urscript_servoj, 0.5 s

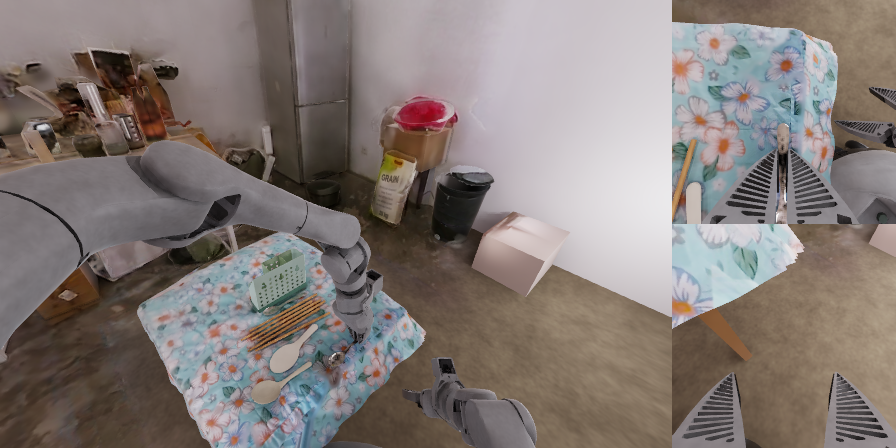R joints -67 0 1 -101 1 -54 -1, 438 -235 -124, 51 -1 -86, -2 -100 0, 119. L joints -41 7 126 -72 -127 43 19, 504 -33 46, 13 -12 -98, -70 -72 -1, 10. Base. Camera 40 27 721, 84 0 -54, 0 -100 0
servoj([-1.1620, 0.0060, 0.0120, -1.7641, 0.0122, -0.9392, -0.0144]) # right
rq_move(2) # right
servoj([-0.7134, 0.1144, 2.2067, -1.2577, -2.2090, 0.7483, 0.3398]) # left
rq_move(234) # left
set_base([0.000, 0.000, 0.0000])

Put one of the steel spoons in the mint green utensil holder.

servoj([-0.7638, 0.2167, 2.2013, -1.4153, -2.2222, 0.6708, 0.4204]) # left
rq_move(255) # left
